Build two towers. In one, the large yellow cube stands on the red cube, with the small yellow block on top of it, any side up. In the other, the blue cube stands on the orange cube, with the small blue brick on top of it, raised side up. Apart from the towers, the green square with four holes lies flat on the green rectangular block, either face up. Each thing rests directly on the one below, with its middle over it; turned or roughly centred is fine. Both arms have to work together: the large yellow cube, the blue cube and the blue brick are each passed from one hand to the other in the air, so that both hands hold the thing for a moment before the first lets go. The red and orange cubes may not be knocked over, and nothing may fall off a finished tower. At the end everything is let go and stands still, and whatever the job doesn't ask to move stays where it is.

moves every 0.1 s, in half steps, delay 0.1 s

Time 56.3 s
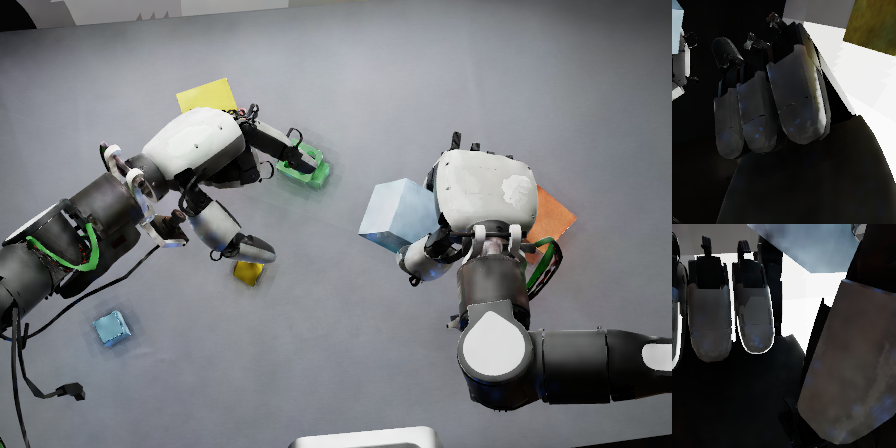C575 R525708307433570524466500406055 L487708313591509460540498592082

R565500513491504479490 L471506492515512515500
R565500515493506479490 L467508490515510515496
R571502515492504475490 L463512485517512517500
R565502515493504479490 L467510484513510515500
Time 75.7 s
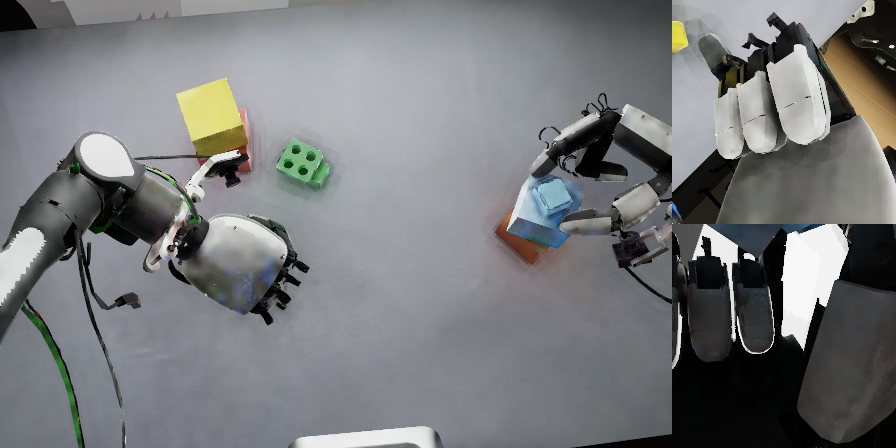C575 R560710315411475462539499408047 L476738303486597478585500447056

R500500500500500500506 L500516500500500500491
R500500500500500500505 L498512500500500502495
R500500500500500500505 L498508500500500502491
L500508500500500502492
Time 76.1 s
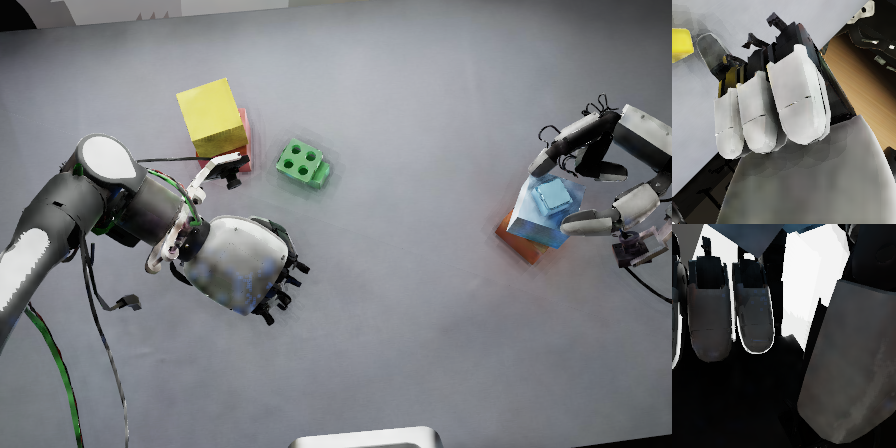C575 R560711315411475462539500408049 L476740303487597478585499447051

L498506502500500502494
L496506502
L496506504
L494506504
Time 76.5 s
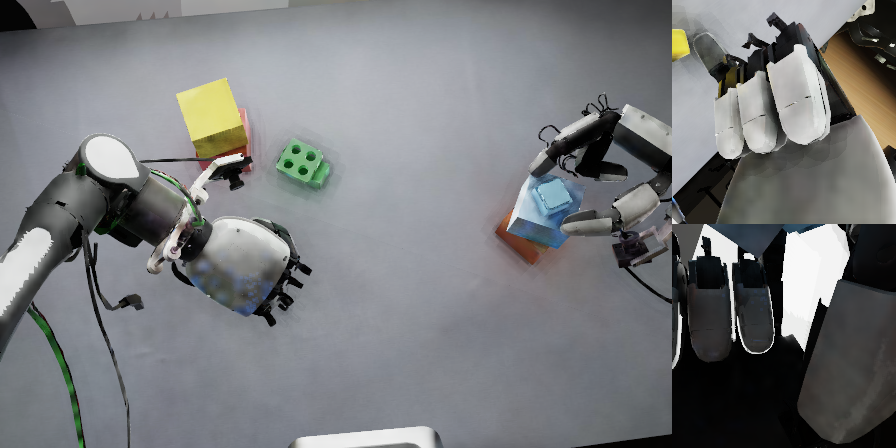C575 R560711315411475462539500408049 L477740303487597477584499446045

L496506502
L496506502
L494506504
L494506504
L496506502
L496506504
L496506504
L496506504
L494506504
R514482505 L496506502502500502460
R525462510 L496506502502500502460
R535442517 L496506500500500502470
R539428521 L496504500500500500475
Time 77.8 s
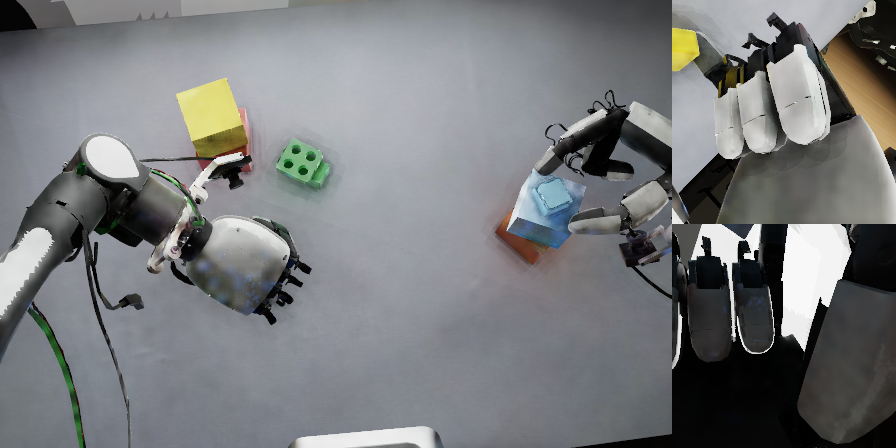C575 R562707315411473462540498408049 L477740304487597478584499446029

R531438516 L496504500500500500475
R516468507 L496504500500500502475
R506490502 L496504500
L498474500
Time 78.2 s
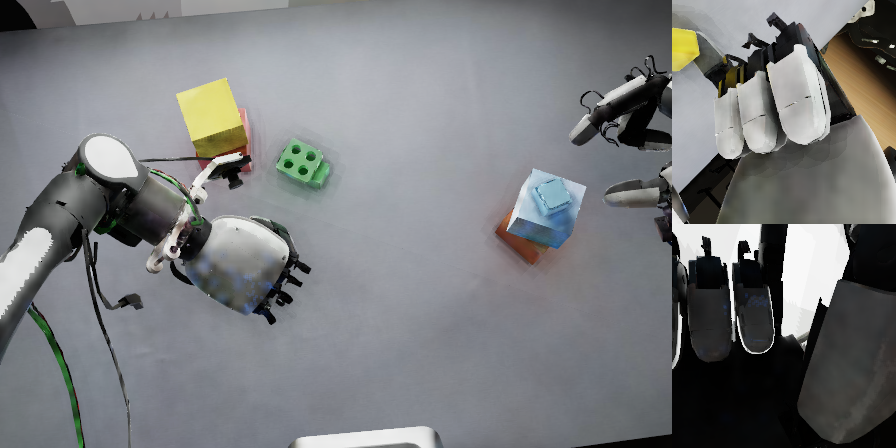C575 R567697319411475462539501408049 L477740304487597478584499446028

L498444500
L498444502
L495438514502494496490
L491434519500488498490
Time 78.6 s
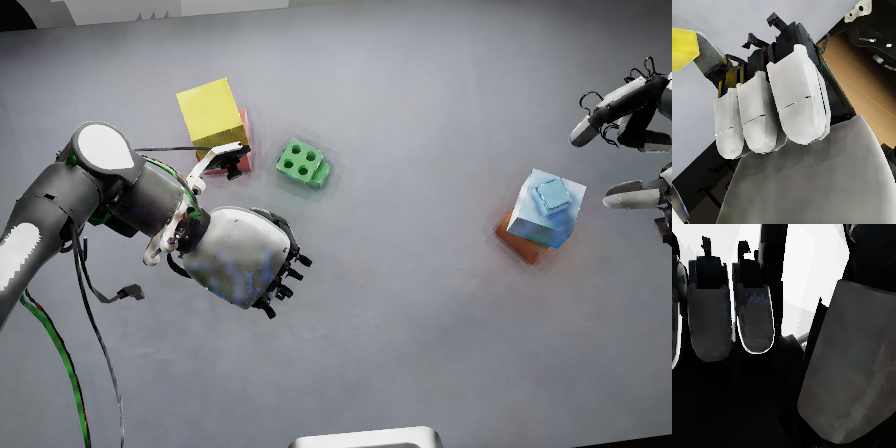C575 R567697318411475462539500408049 L476733304486596478585500447028

L490430523500486498490
L491430535502478498490
L489436541502474500490
L489444541502474498490
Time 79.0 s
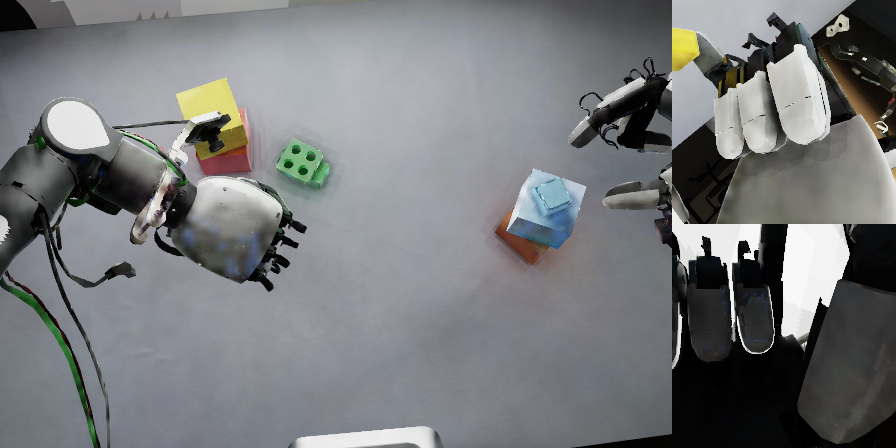C575 R567697318411475462539500408050 L475721309488596475591500458028

L487446545502474498490
L484446549502472498490
L486450551502474498490
L484454557502472500490
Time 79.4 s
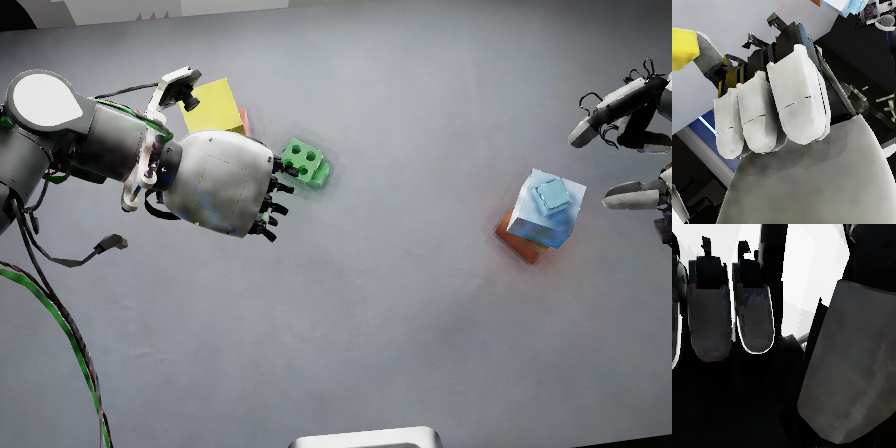C575 R567697318411475462539500408050 L473711318493596474597500474028

L481456561502470500490
L486460557502474498490
L488468557502476498490
L488478555502476500490
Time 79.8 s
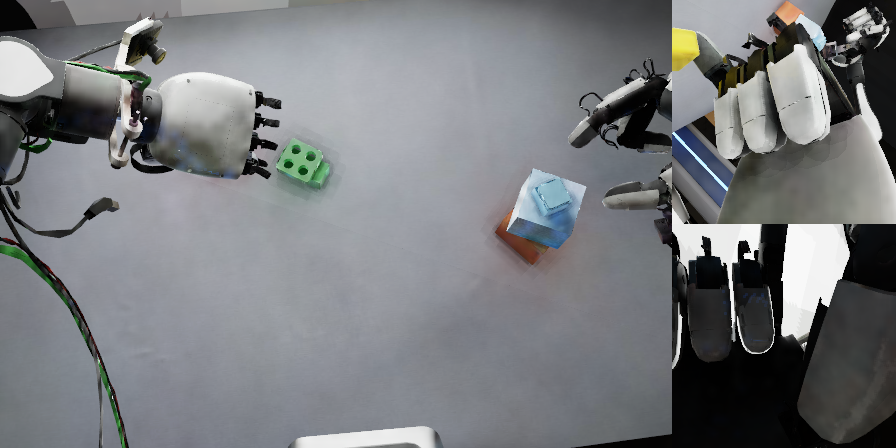C575 R567697318411475462539500408050 L470704328498596473600500493028

L490482549502478500490
L496486534500484498490
L496496528500490498490
L496504524500492500490
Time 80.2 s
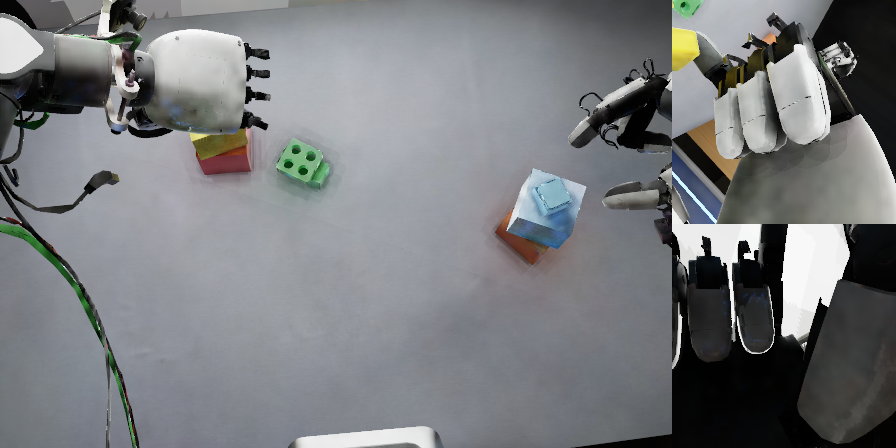C575 R567697318411475462539500408050 L468701337501597474600501506028

L496508522500494500490
L499506518
L497506514498496500490
L497506512
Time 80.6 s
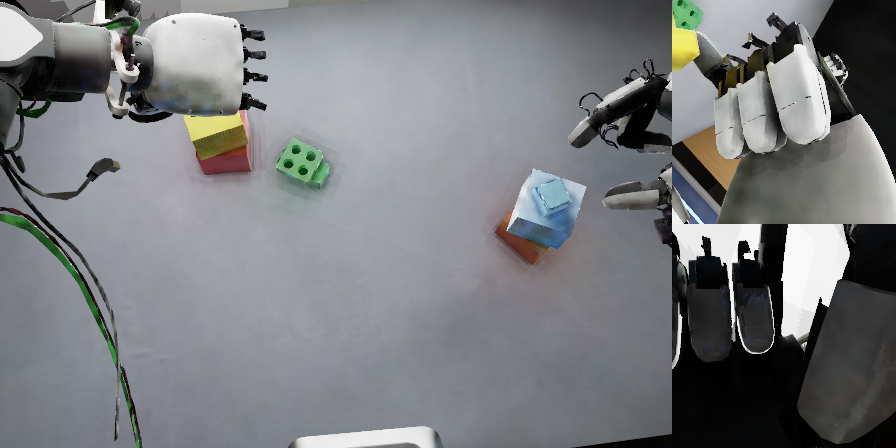C575 R567697318411475462539500408050 L467702341502597475599501510028

L497506512500496500490
L499506512
L499504508
L502502504
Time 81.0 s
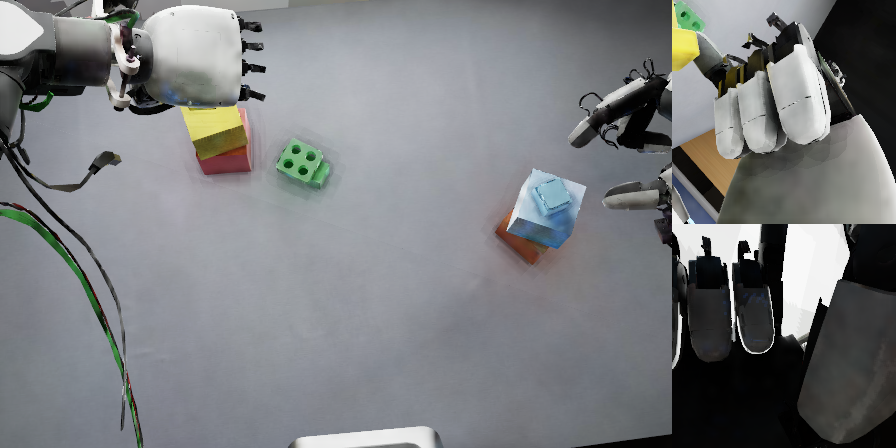C575 R567697318411475462539500408050 L466703343502597475599501513028

hold
hold
hold
hold
hold
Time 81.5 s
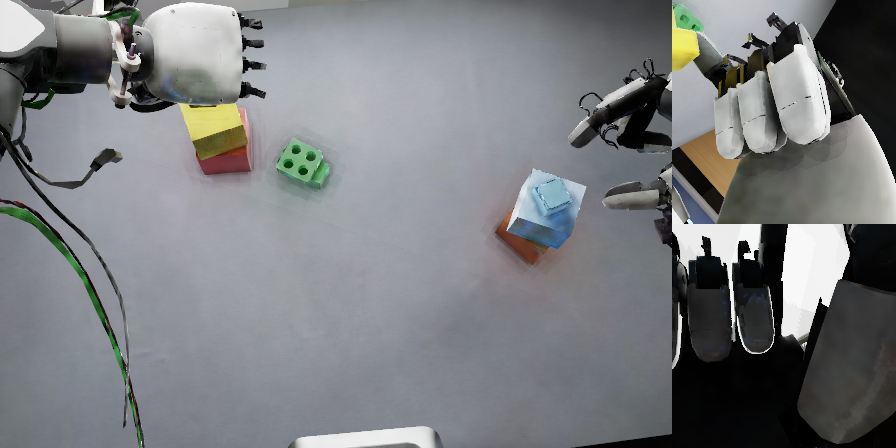C575 R567697318411475462539500408050 L466703344502597475599501513028

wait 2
L504518496
L507538492
L503538492
L502528494
